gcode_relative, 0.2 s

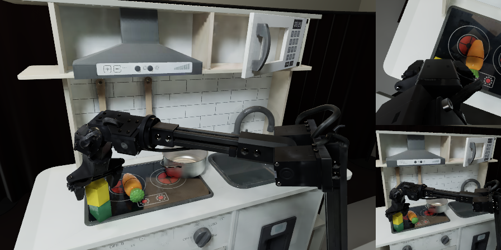R 308 281 75, 42 13 -90, 29 -96 0, 55. Camera -104 287 356, 84 -39 -37, -41 -91 3

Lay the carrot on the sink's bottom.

G91 G1 X1.0 Y-1.6 Z20.9 A0.1 B0.3 C-0.4 S55.9
